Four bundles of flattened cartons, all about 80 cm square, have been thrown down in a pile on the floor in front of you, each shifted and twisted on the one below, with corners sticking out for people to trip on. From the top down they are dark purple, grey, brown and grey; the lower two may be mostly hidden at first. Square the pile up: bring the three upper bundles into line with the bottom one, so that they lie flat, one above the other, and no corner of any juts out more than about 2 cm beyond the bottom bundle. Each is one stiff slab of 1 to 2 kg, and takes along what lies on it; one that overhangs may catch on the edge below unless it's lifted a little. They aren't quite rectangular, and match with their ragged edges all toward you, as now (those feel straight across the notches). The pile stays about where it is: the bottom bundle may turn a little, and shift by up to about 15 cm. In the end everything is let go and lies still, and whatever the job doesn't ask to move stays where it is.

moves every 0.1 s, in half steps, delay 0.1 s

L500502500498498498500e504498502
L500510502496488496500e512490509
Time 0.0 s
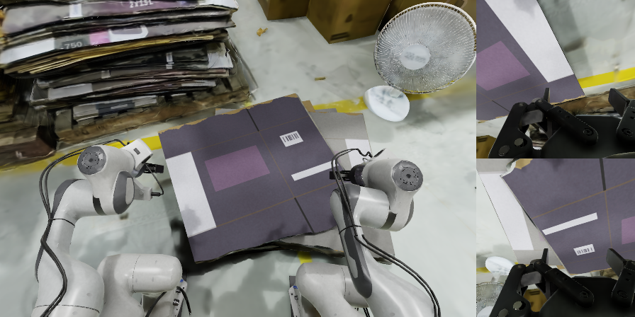C558 R595700356503589546400501504088e571656209 L415704364503590544400500507087e420656216

L498522506492476492500e525478521
L498538508487460485500e542464534
L497554514481444479500e559452551
L495570518477430475500e570440570
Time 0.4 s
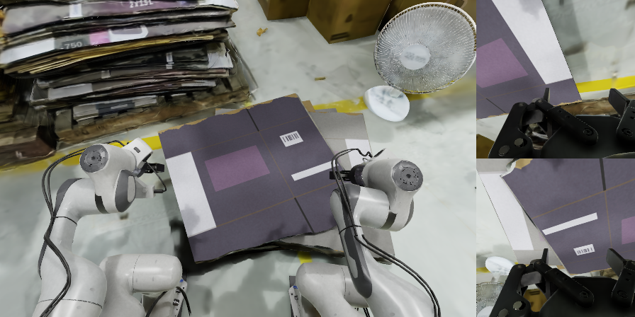C558 R595700356503589546400501504088e571656209 L415708364502592540400506492087e424652219

L493584522473420473500e573432588
L493594524472410470500e573430604
L495604524470404468500e566430618
L497610522470398468500e557432629
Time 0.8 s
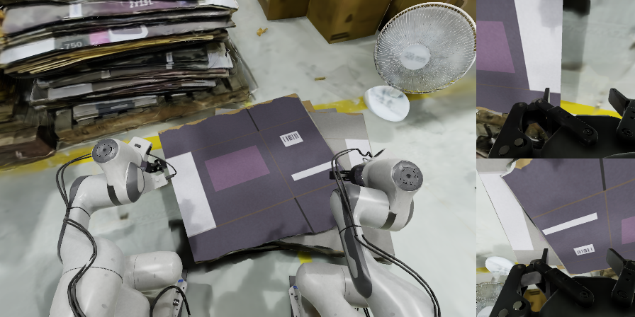C558 R595700356503589546400501504088e571656209 L414721365502596527414516452087e433644230

L499612520468396468500e545438635
L501612518468396468500e533444638
L505610516468398468500e519450639
L509602515468402470500e507458635
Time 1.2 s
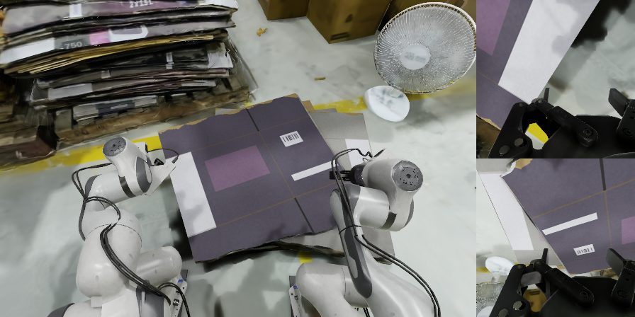C558 R595700356503589546400501504088e571656209 L414739365508599513452515414087e439637247

L511594515469408472500e497466626
L515580515473418477500e490474612
L515566515477428481500e485480593
L515550515483442485500e484486573
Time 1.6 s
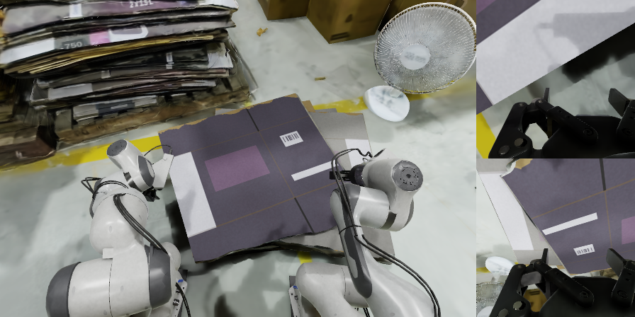C558 R595700356503589546400501504088e571656209 L416753364517598502494504400087e440632262

L511530517489460489500e489492552
L507514518494476494500e494496532
L503502518498486498500
L501494516502492500500
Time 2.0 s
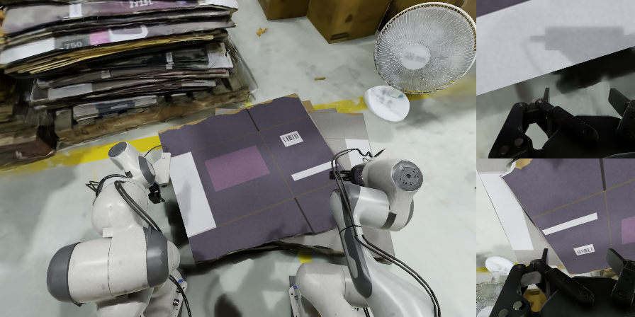C558 R595700356503589546400501504088e571656209 L417758364522598499509498400087e438631269

L501492516502494500500
L501492514502494500500
L501494512
L501494510
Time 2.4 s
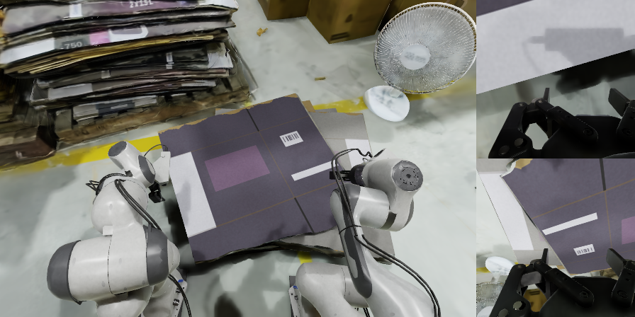C558 R595700356503589546400501504088e571656209 L417757365522598500510498401087e438631269

L500496506
L500498504
hold
hold
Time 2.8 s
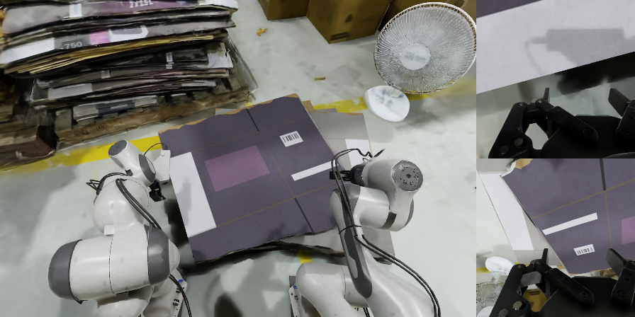C558 R595700356503589546400501504088e571656209 L417757366522598501512498401087e438631270

hold
R509514526498506502460 L500504500502500500460
R517526551494512504460 L500508500500500500460
R524536575492516506460 L500510498500502500460
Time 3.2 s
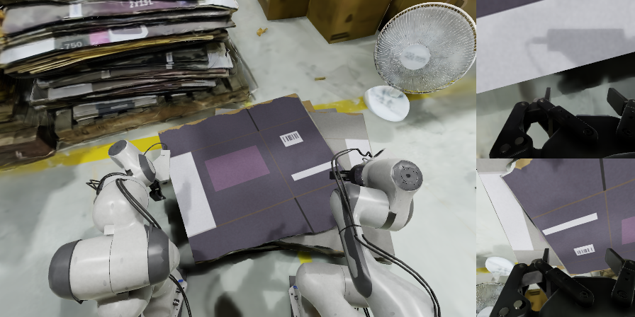C558 R595701358503589546400500505074e571653211 L417757366522598501512499401075e438631270

R531544592490520507460 L502514496500502500460
R535544600488522507460 L502516496500502500460
R537542602488522507460 L502516496500502500460
R537540604487522509460 L502518496500502500460
